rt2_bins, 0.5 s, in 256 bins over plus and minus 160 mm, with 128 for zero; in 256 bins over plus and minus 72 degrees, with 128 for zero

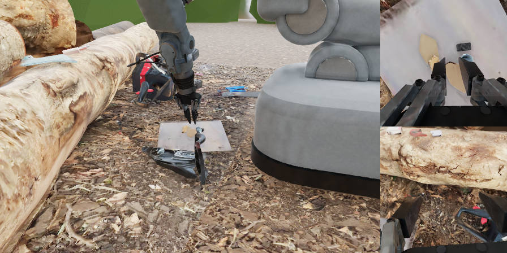R 494 -232 382, 63 44 -64, 57 -82 1, 78. L 282 -19 59, -5 -33 -94, -99 14 0, 18. Camera -86 1045 444, 31 -89 -34, -94 -33 0

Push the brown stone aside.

0 128 128 128 128 128 128 57 115 123 145 128 128 114 104
